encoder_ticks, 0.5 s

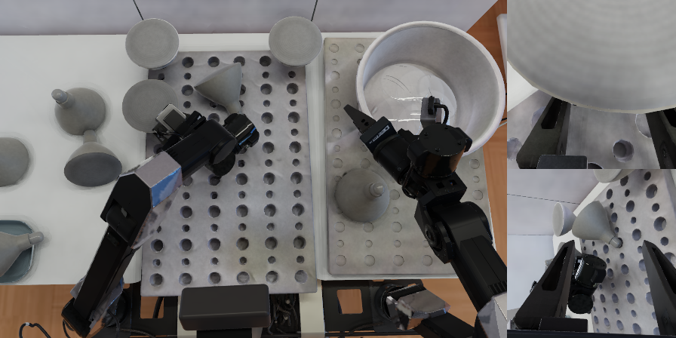R joints 15 79 -60 5 15 64, 344 -195 229, 77 46 -45, -19 -51 -84, 56. L joints -44 139 -112 71 67 -99, 396 173 58, 57 68 -46, 77 -64 0, 56. Camera 126 -9 868, 20 -1 -98, -2 -100 1
2223,2951,1365,2110,2216,2774,56,1550,3626,772,2851,2810,921,56

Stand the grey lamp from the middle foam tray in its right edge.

2223,2951,1365,2110,2216,2774,57,1499,3656,508,2995,2652,1014,41
